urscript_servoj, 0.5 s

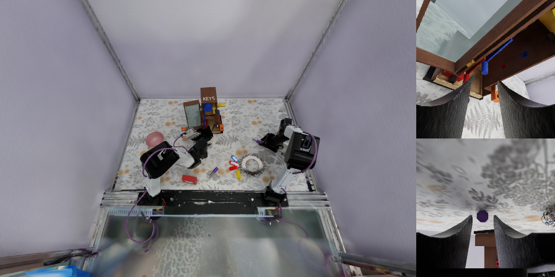R joints -17 106 63 -42 -17 107, 352 -325 23, 17 27 -95, -84 54 0, 37. L joints -50 109 43 65 -55 -47, 382 38 138, 100 7 0, 5 -70 71, 44. Camera -173 -1 957, 51 2 -86, 1 -100 -2
servoj([-0.2899, 1.8548, 1.0949, -0.7306, -0.3041, 1.8657]) # right
rq_move(148) # right
servoj([-0.8803, 1.8973, 0.7448, 1.1319, -0.9518, -0.8159]) # left
rq_move(129) # left

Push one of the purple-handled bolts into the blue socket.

servoj([-0.2850, 1.8561, 1.0682, -0.6984, -0.3022, 1.8678]) # right
rq_move(149) # right
rq_move(130) # left
